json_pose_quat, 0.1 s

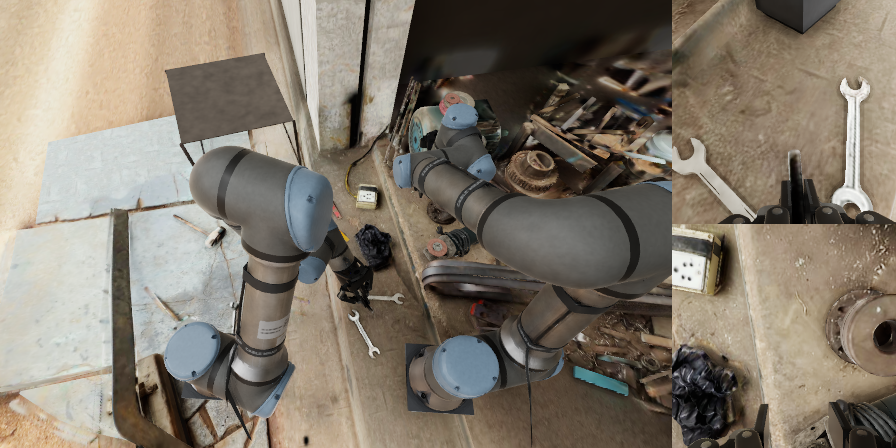R 518 -277 190, 0 0 -100, 12 -99 0, 45. L 219 -100 7, -43 -46 -78, -67 74 -7, 12. Camera -121 -10 1073, 50 1 -87, 5 -100 2
{"right": {"position": [0.518, -0.277, 0.190], "rotation": [0.001, -0.998, -0.060, 0.002], "gripper": 0.045}, "left": {"position": [0.219, -0.100, 0.007], "rotation": [0.299, 0.329, -0.883, 0.149], "gripper": 0.012}}

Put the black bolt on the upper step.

{"right": {"gripper": 0.044}, "left": {"position": [0.177, -0.146, -0.001], "rotation": [0.350, 0.353, -0.856, 0.144], "gripper": 0.000}}
